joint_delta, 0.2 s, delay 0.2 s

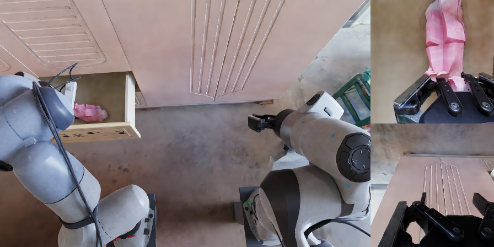R joints 6 -87 11 -164 7 108 8, 247 -202 805, 50 1 -86, -1 100 0, 88. L joints 28 34 4 -119 -18 145 -41, 471 553 366, -2 -18 -98, -100 3 2, 30. Camera 31 47 1445, 31 -1 -95, -7 -100 -1

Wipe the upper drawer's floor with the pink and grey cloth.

R500500500500500500500501 L425428495381488582418471
